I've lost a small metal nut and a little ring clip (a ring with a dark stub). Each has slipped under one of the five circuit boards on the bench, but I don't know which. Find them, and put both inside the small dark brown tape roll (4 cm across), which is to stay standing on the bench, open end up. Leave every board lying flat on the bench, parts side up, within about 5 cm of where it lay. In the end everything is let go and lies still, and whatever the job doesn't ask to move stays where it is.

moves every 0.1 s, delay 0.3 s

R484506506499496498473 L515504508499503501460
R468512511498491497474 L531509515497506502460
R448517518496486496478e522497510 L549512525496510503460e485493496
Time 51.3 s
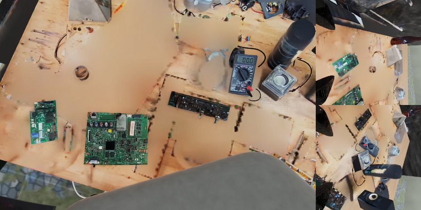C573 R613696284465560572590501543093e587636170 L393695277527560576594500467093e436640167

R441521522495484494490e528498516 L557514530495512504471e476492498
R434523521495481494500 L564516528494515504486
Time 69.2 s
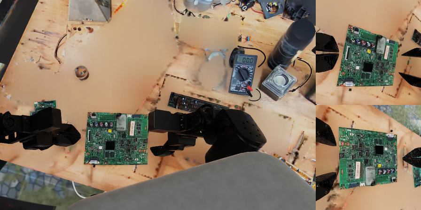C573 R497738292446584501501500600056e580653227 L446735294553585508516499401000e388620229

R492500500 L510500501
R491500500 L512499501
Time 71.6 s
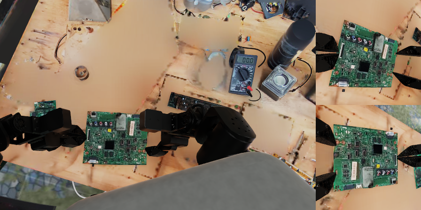C573 R493736292447585501502500600056e580652231 L449733294550586508517499401000e388620229

R535495498 L553498498
R537496497 L556499498
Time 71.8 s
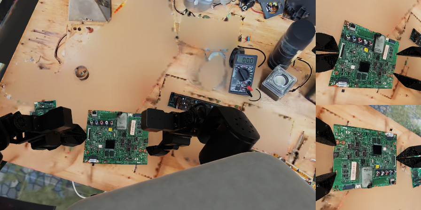C573 R497734292447585501502500600056e584651230 L453732294550586508517500401000e389621229

R537496497 L556499498
R525499498 L544501498e518520502
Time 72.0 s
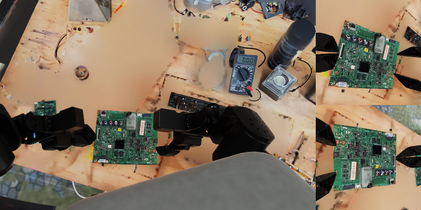C573 R503734292447585501502500600056e588650229 L459732293550586508517500401000e390623230

R514503498 L532503498e515517500
R501507497 L519507498
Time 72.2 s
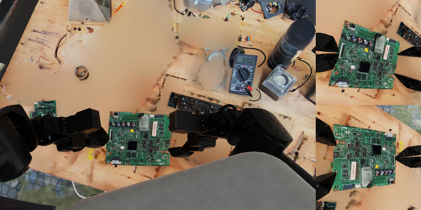C573 R514734291447585501502500600056e596648226 L470733293550586508517500401000e394627232

R495510498 L514510499
R496506498 L506508498
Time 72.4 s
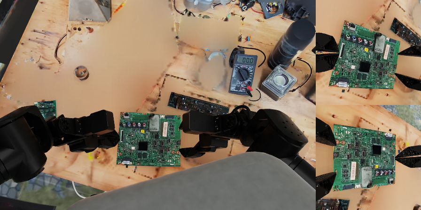C573 R519735291447585501502499600056e598647225 L475734293550586508516500401000e397630232

R498501497 L500504498
R503498498 L496500498
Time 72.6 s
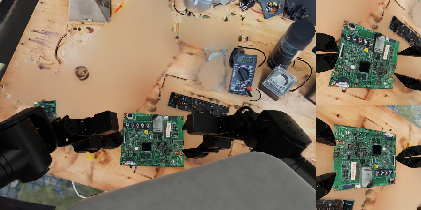C573 R520738291447585502502499600056e599647225 L476736293551586508516500401000e398631232

R506498498 L491499498
R506499499 L486490500500497501540
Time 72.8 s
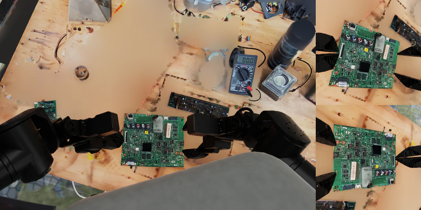C573 R521739291447585501502499600056e599647225 L476737292552585508516500401000e399632232

R504501500 L482482501500494503540
R502501500 L477484505499485505535
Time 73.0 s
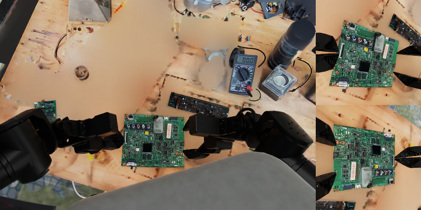C573 R521738290445584501501499600056e599646225 L476737292553584508515499401000e398631231

R502501500 L474491505498477507517
R502501500 L478496503498480506506
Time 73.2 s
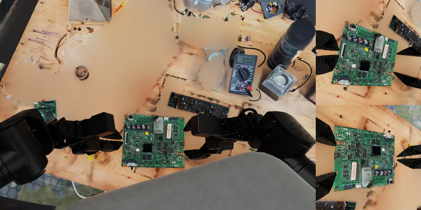C573 R521738290445584501501499600056e600646225 L475734292552585509518499402016e396630231

R502501500 L485497502498487504500e502505489
R502501500 L489499502499493503500e502505492
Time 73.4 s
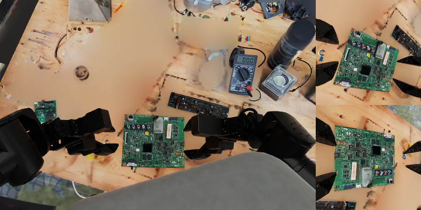C573 R521738290445584501501499600056e600646225 L471731293548587515530499405038e394628229

R502501500 L495500502
L495501501
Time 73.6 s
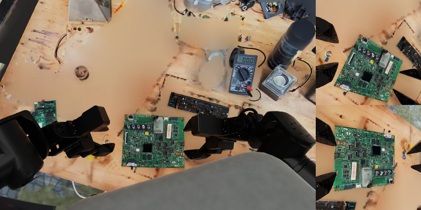C573 R521738290445584501501499600056e600646225 L467730293542589519543499410041e394629226

L495502500
L495502500
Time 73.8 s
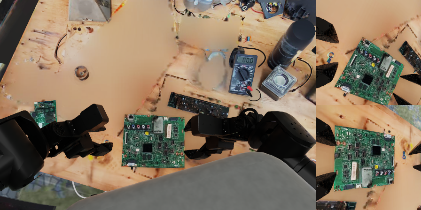C573 R522738290445584501501499600056e600646225 L467730294541589520545499411041e394629225

L494502501
L496502501
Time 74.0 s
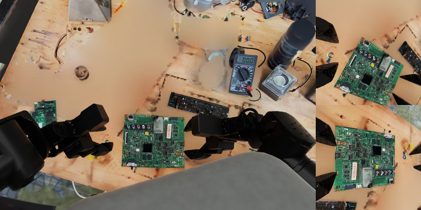C573 R522738290445584501501499600056e600646225 L467730293541589520545499411041e394629225

L496502500
L498501500
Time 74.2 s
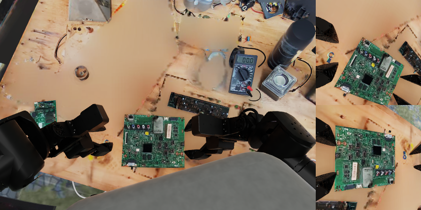C573 R522738290445584501501500600056e600646225 L466730294541589520545499411041e394629225

hold
hold
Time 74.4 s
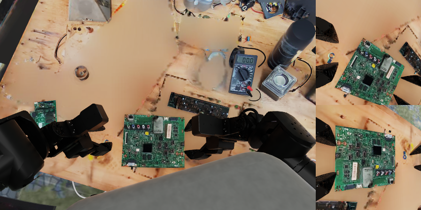C573 R522738290445584501501500600056e600646225 L466730294541589520545500411041e394629225

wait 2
L499507494500507500500
L498514487500515500500
L496519485499513500500
L497519489499509500500
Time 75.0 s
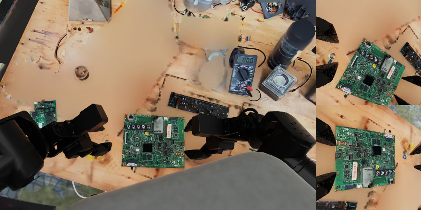C573 R522738290445584501501500600056e600646225 L466731294541589520544500410041e394629225

L499513495500504500500
L501508498
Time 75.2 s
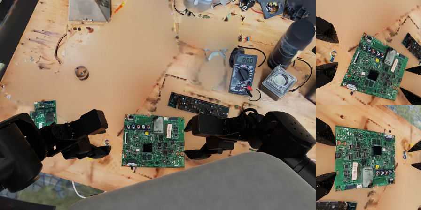C573 R522738290445584501501500600056e600646225 L465734290543589515533500405041e394629226

L502503499500500500460
L502502498499501500460
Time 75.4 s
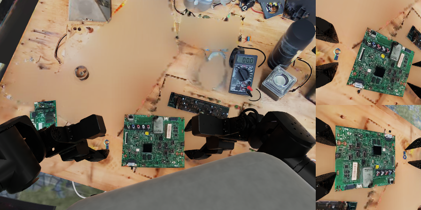C573 R522738290445584501501500600056e600646225 L464738289543589513529500404041e394629226

L501499497499501500468
L500499498500500500474
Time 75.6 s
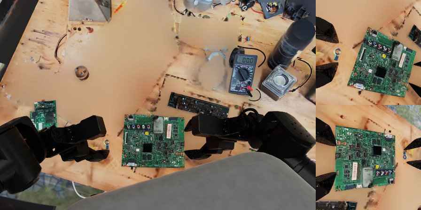C573 R522738290445584501501500600056e600646225 L464738290543589514529500404037e394629226

L501500498500500500474
L502500497499500500474
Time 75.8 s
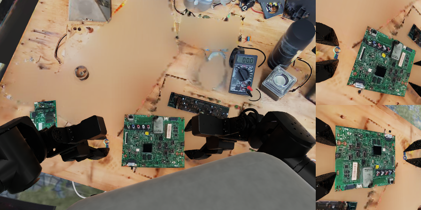C573 R522738290445584501501500600056e600646225 L465738290544589513529500404028e394629226

L501500498
L502500498
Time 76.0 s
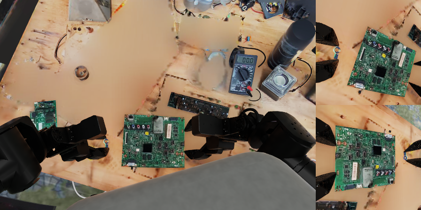C573 R522738290445584501501500600056e600646225 L464738290543589514529500404028e394629226

L502500499
hold
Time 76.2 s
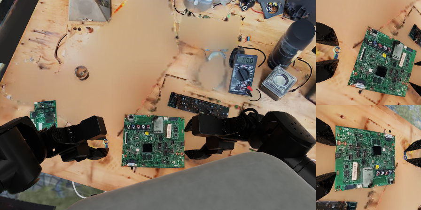C573 R522738290445584501501500600056e600646225 L464738289543589513529500404028e394629226

hold
hold
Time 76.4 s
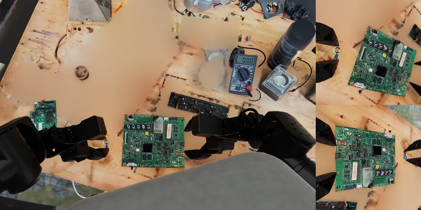C573 R522738290445584501501500600056e600646225 L464738289543589513529500404028e394629226

hold
L499484502
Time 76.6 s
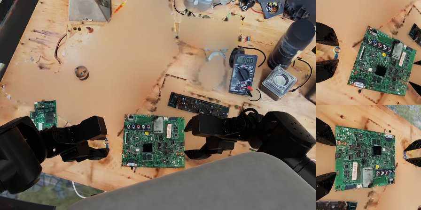C573 R522738290445584501501500600056e600646225 L465738289543589513529500404028e394629226

L498468504
L491466524501499501490
L484474538501497502490
R495500499 L477487556501495503490
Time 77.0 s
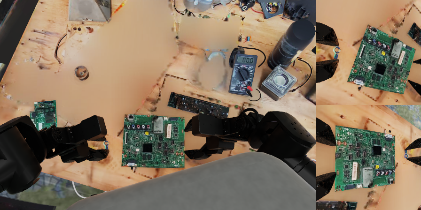C573 R522738290445584501501500600056e600646225 L464733289543589512529498404028e393627227

R490500498 L473496566500493503490
R476500499 L469500572500492504490
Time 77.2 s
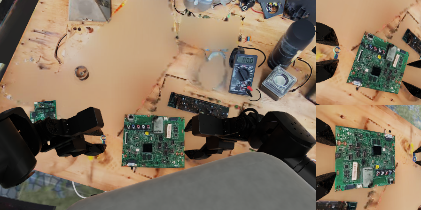C573 R522738290445584501501500600056e600646225 L462727295542590512531499405028e392626229

R465499500 L469501572499493504490e529511538
R459498500 L471501569499493504490e533509541
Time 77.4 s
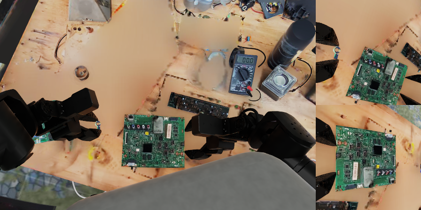C573 R521739290446584501502500600056e599646225 L457727307539591513535498406028e395626235

R460498500 L473501567500492503490
R460498501 L478499553500494503490
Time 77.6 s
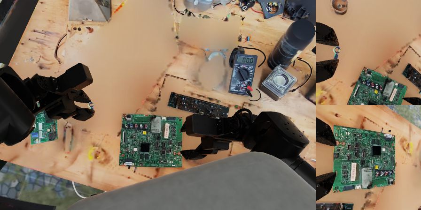C573 R517739290446584501502500600056e597647225 L452727318537592514538499408028e399628241

R459498502 L483500537499496503490
R465498501 L493500518
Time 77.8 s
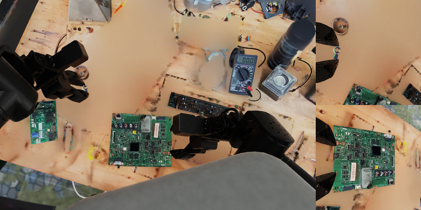C573 R508739291446584501502500600056e591650228 L446728335533593515544499410028e408629250

R473498501 L497500507
R495491501500499500536
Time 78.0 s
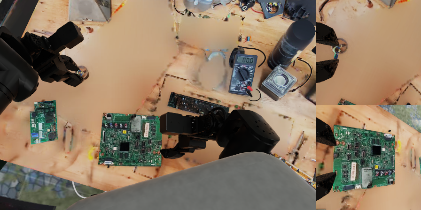C573 R500739291446584501502500600056e586651229 L443728343531594516546499411028e413628256

R511483501500499500536
R522469502501500500529
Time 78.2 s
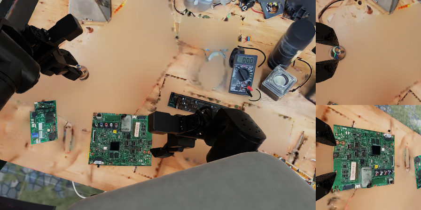C573 R495738292446584501502500600056e583652231 L443728344530594516547500412028e414628258

R523459500500500500512
R515464501
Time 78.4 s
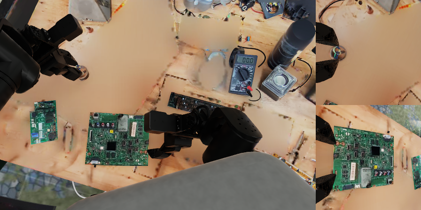C573 R497735292446584500501500600080e584651230 L442728344530594516547499412028e415628258

R509475502
R503488499
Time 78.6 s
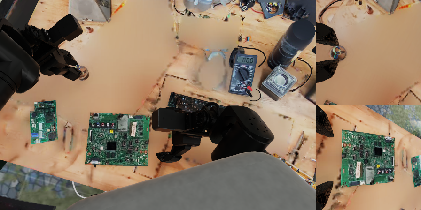C573 R502728291446584500501501600092e589650229 L442728344530594516547500412028e415628258

R500495500
R499498499
